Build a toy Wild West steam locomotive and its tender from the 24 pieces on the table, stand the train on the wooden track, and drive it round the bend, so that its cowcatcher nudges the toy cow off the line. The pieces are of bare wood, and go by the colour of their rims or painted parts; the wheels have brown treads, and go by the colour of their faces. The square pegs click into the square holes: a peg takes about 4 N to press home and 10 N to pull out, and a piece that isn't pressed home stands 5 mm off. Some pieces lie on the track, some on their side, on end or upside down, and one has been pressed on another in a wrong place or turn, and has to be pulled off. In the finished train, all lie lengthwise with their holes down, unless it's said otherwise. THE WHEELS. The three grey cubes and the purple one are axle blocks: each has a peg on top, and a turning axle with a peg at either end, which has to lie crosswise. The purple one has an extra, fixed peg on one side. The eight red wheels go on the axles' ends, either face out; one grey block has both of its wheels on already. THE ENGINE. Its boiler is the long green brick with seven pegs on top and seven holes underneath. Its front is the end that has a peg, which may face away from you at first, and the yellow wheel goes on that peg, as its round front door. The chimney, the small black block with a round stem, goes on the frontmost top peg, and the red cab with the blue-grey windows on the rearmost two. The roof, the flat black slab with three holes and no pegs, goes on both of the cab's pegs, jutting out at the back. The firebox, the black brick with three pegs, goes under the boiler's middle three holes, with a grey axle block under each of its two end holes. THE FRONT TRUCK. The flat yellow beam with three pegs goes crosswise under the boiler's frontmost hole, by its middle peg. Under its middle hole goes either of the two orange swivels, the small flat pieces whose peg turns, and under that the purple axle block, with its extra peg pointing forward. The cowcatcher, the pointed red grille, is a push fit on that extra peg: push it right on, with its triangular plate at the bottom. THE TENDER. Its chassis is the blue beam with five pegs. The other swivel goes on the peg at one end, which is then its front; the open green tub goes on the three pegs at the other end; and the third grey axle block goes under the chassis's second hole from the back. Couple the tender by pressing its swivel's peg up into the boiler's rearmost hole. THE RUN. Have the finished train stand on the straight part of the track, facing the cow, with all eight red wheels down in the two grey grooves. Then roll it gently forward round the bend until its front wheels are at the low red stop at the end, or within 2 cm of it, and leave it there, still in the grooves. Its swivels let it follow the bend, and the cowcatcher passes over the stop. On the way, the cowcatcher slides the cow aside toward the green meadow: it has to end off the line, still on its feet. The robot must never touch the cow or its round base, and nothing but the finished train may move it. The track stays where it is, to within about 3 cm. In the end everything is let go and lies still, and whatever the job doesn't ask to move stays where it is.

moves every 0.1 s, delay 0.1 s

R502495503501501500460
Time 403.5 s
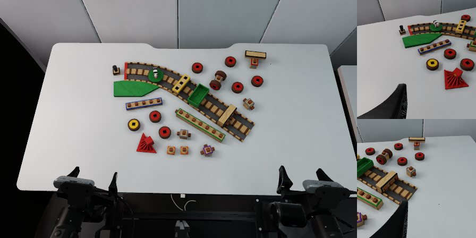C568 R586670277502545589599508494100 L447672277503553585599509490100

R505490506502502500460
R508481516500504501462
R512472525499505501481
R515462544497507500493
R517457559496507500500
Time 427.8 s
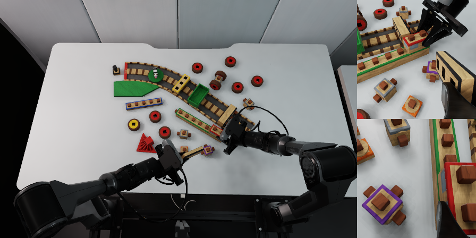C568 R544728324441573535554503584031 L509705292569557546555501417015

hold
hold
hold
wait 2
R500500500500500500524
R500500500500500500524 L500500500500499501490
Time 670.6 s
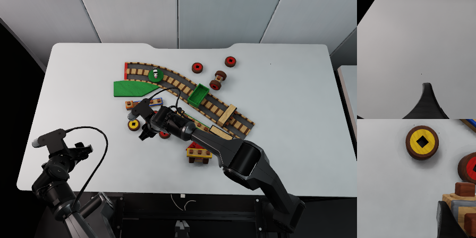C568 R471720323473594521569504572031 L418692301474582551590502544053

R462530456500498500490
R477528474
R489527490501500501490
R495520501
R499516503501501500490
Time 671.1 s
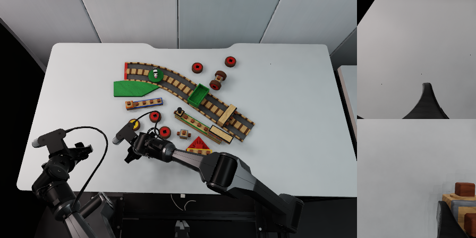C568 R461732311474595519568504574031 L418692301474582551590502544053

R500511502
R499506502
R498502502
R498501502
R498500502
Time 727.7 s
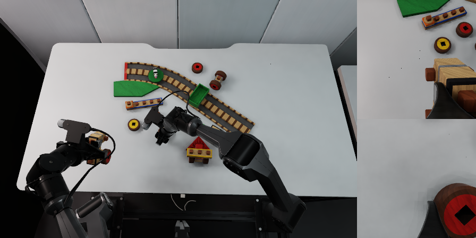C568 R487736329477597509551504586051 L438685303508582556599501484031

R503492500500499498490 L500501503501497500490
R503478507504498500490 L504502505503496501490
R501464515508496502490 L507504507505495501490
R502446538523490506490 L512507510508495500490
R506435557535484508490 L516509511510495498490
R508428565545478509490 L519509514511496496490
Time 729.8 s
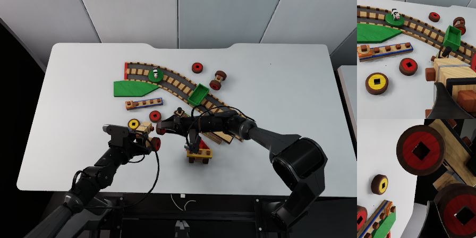C568 R487695319406535503465406495051 L474693312534560573594471480031

R494502494499497501490 L502505500
R496500495 L500504501
R498498496 L499504501
R498498496 L498504501
R498498496 L498504501
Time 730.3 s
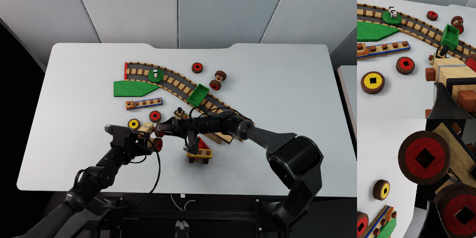C568 R486696318406535501465407494051 L475693312534559573594471480031

R499498496 L499503500
R499498497
R499499498
hold
hold
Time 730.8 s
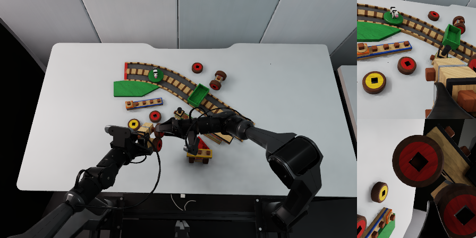C568 R486696317406534500466406494051 L474694312533559573594472480031

hold
hold
R499499500
R499499500499501500490
R499499500
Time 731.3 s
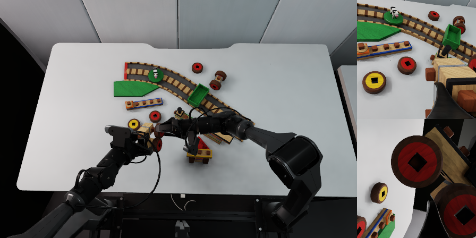C568 R486695317406534500466406495051 L474694312533559573594472480031

hold
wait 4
R500500502501500499490
R499499503503500499490
R498499503
R498499502
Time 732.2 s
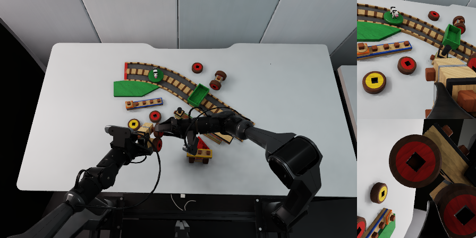C568 R485695318406534501466406495051 L474694312533559573594472480031

R498500501
R498500501
R498501501
R499502501
R499502501
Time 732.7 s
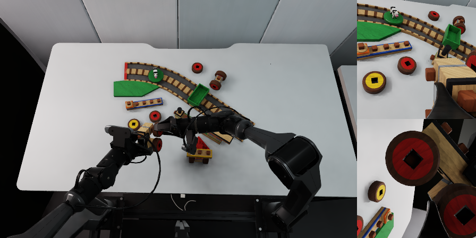C568 R485694318406534501466406494051 L474694312533559573594472480031

R499503500
R498503500
R498503500
R498502500
R498501501
R498501501
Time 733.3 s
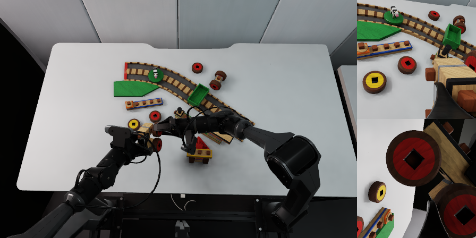C568 R484695318406534501466406494051 L474694312533559573594472480031

R497501500
R497501500
R497500500
R498500500
R498500500
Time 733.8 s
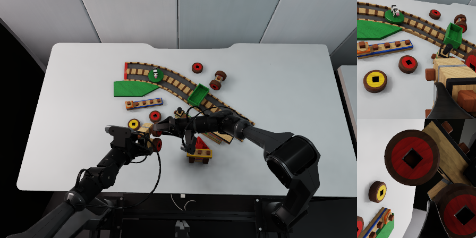C568 R484695318406534501466406494051 L474695312533560573594473480031

R498500500
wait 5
R501503498
R503506496
R503507495
R503508495
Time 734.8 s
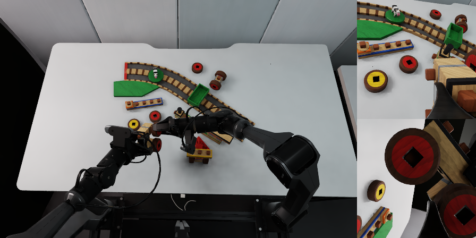C568 R484696318406534501466406491051 L474695312532560573594473481031

R502507495
R502507495
R502503499
R501500503
R500497503497500500490
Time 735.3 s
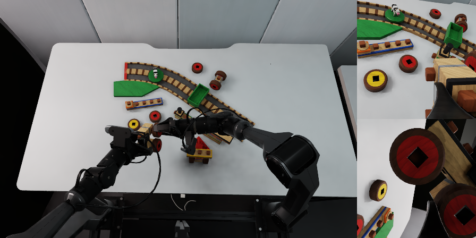C568 R484696318406534501466407491051 L474695312533560573594473481031

R499494503
R499494500
R499496496
R499498494
R499500492
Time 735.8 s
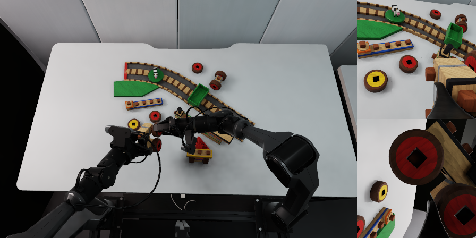C568 R484696318406535501465407493051 L474695312532560573594473481031

R500504493
R501507494
R501501499
R500495505
R498497501
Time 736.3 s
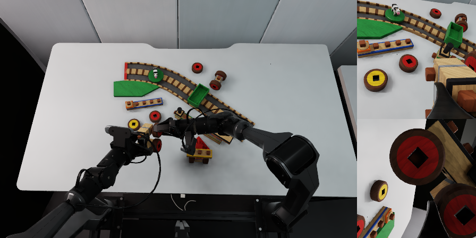C568 R484697318406535501465407492051 L474695312532560573594473481031

R497499498
R498500498
R498500498
R498500498
R498500498
R498500498
R498500498
R498500498
R498500498
R498500498
R498500498
R498500498
R498500498
R498500498
R503498498499500500490
R508496498501499500490
R512496498
R515495498
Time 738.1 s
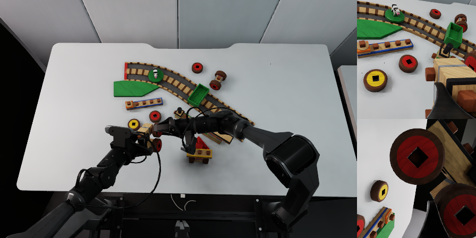C568 R485696318407536500465407491051 L475695312533560573594472480031

R512495498
R509495498 L497500502
R506495498 L496501501
R506495498499500502490 L496501501
R504496497 L496501501
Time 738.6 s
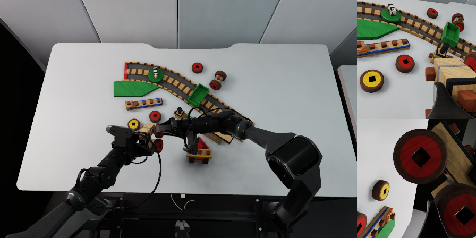C568 R486696318407536500464407491051 L475695311534560572594472479031

R502496496499499503490 L497501501
R500496499 L498501501
R499497500 L498501500
R499499501
R499499501
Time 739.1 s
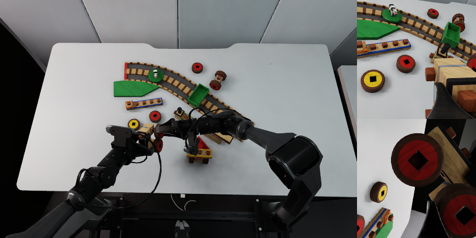C568 R486696317406535499466407490051 L475695312534560572594472480031

hold
R500498501
R500498502
R500498501
hold
